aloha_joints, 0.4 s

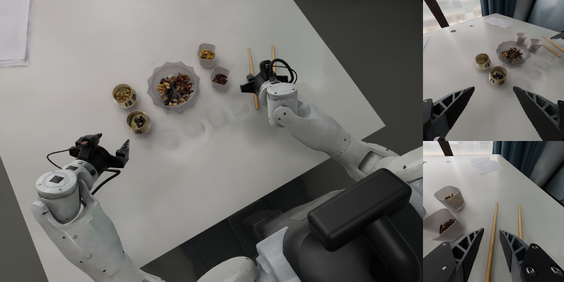R joints -86 -72 65 -114 61 42 -71, 457 -178 72, 69 -21 -70, -28 -96 1, 30. L joints 84 -48 -103 -97 4 42 -72, 457 318 146, 52 -48 -71, -68 -73 0, 79. Camera 150 161 941, 21 -11 -97, -48 -88 0
[1.469, -0.830, -1.795, -1.690, 0.069, 0.730, -1.258, 0.99, -1.503, -1.256, 1.131, -1.983, 1.063, 0.731, -1.242, 0.38]

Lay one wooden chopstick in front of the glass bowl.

[1.476, -0.803, -1.780, -1.690, 0.023, 0.731, -1.228, 1.00, -1.515, -1.346, 1.127, -1.898, 0.986, 0.643, -1.275, 0.31]
